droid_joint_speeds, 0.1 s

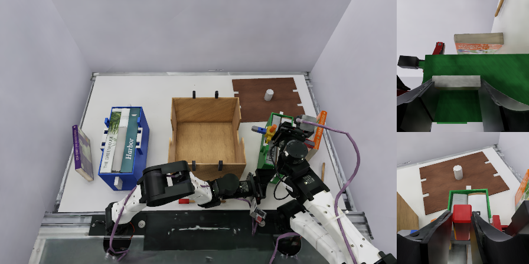R joints 25 35 29 1 40 9, 276 -293 245, 96 -26 -7, -27 -96 -9, 20. L joints -77 129 61 68 7 90, 146 -256 113, 11 -99 -1, -1 1 -100, 50. Camera -162 15 944, 51 -1 -86, -1 -100 0

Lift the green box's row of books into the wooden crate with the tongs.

[-0.15, -0.04, 0.11, -0.14, -0.19, 0.11, 1.00, -0.01, -0.01, 0.00, -0.03, -0.04, -0.01, 0.91]
